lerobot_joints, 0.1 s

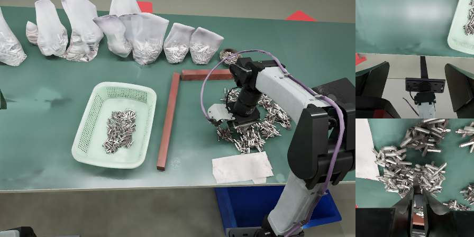R joints 8 114 88 -70 0 -96, 354 -301 69, -11 -2 -99, 97 24 -11, 12. L joints 11 85 111 -88 4 10, 271 356 317, 46 2 -89, 1 -100 -1, 87. Camera 2 3 736, 48 -10 -87, -5 -99 9
{"right_j1.pos": 7.5, "right_j2.pos": 114.3, "right_j3.pos": 87.6, "right_j4.pos": -69.5, "right_j5.pos": 0.5, "right_j6.pos": -96.4, "right_grip.pos": 14, "left_j1.pos": 11.4, "left_j2.pos": 85.3, "left_j3.pos": 110.7, "left_j4.pos": -88.1, "left_j5.pos": 4.3, "left_j6.pos": 9.6, "left_grip.pos": 100}

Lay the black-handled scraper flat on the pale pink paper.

{"right_j1.pos": 10.4, "right_j2.pos": 104.2, "right_j3.pos": 76.7, "right_j4.pos": -64.2, "right_j5.pos": -0.2, "right_j6.pos": -90.1, "right_grip.pos": 0, "left_j1.pos": 11.4, "left_j2.pos": 85.3, "left_j3.pos": 110.7, "left_j4.pos": -88.1, "left_j5.pos": 4.3, "left_j6.pos": 9.6, "left_grip.pos": 100}
